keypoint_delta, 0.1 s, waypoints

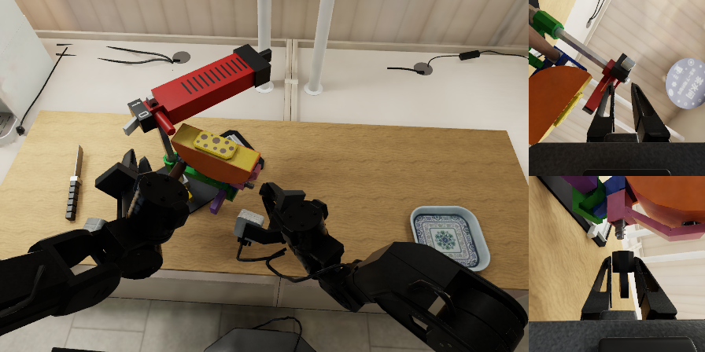R 8 605 340, -41 32 85, 25 -86 44, 24. L -199 452 313, -28 26 92, -54 -84 7, 19. Camera 774, 0 85 53, 100 0 0

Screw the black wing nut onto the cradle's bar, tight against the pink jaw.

R496500501502493505497511496 L498500499500495502505503501
